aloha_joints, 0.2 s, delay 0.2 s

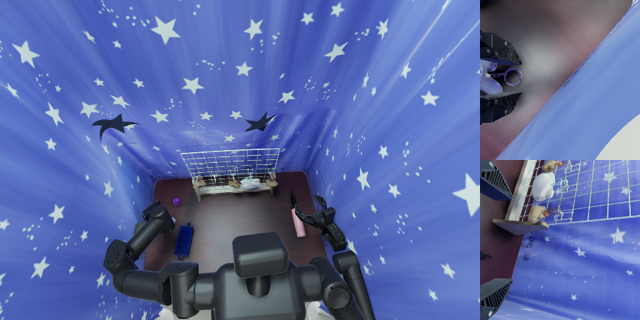R joints 50 -26 -33 -151 -38 30 14, 371 -276 255, 87 35 -34, 37 -93 0, 108. L joints -31 68 -55 -101 176 -71 62, 306 518 18, -16 18 -97, 73 68 1, 43. Camera 7 35 1316, 49 0 -87, -5 -100 -2
[-0.541, 1.186, -0.959, -1.756, 3.068, -1.247, 1.088, 0.40, 0.870, -0.461, -0.575, -2.628, -0.666, 0.524, 0.246, 1.00]

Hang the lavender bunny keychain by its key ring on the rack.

[-0.487, 1.176, -0.902, -1.754, 3.038, -1.241, 1.107, 0.40, 0.870, -0.461, -0.575, -2.628, -0.666, 0.524, 0.246, 1.00]
